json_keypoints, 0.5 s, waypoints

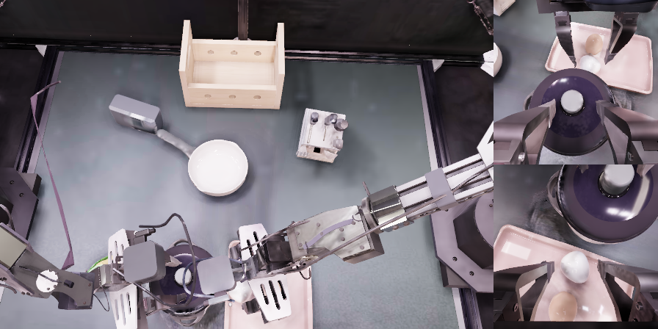R -111 -18 44, -13 40 -91, 95 32 0, 54. L -109 86 88, 18 -68 -71, -97 -26 1, 46. Camera -248 -18 823, 43 0 -90, 3 -100 2
{"right": {"points": [-94.9, -65.4, 153.4, -145.5, -29.5, 44.3, -75.8, -5.8, 44.6]}, "left": {"points": [-130.6, 168.3, 173.1, -141.1, 77.7, 88.5, -77.2, 94.7, 88.2]}}

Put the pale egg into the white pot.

{"right": {"points": [-96.5, -64.1, 138.1, -146.7, -29.3, 28.5, -77.0, -5.7, 28.8]}, "left": {"points": [-127.1, 165.6, 171.1, -137.2, 74.8, 86.5, -73.3, 92.2, 86.2]}}
